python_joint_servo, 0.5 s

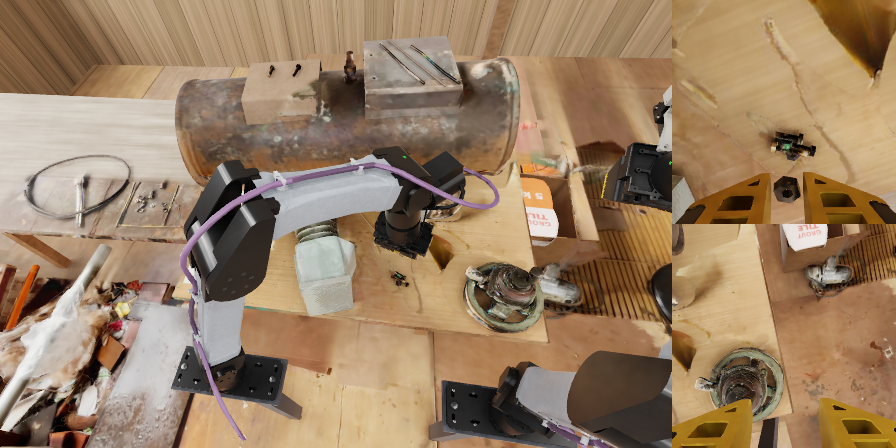R joints -24 77 96 -84 -5 -12, 254 -350 297, 43 -10 -90, -20 -98 1, 29. L joints -51 112 91 -61 -1 -31, 255 -60 90, 10 -9 -99, -34 -94 5, 12. Camera -90 -20 694, 54 14 -83, 14 -99 -7
right.servo_j([-0.423, 1.340, 1.675, -1.461, -0.089, -0.208])
right.gripper.move(0.029)
left.servo_j([-0.892, 1.963, 1.586, -1.062, -0.026, -0.548])
left.gripper.move(0.012)

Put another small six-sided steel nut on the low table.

left.servo_j([-0.851, 1.840, 1.586, -1.153, -0.021, -0.491])
left.gripper.move(0.008)
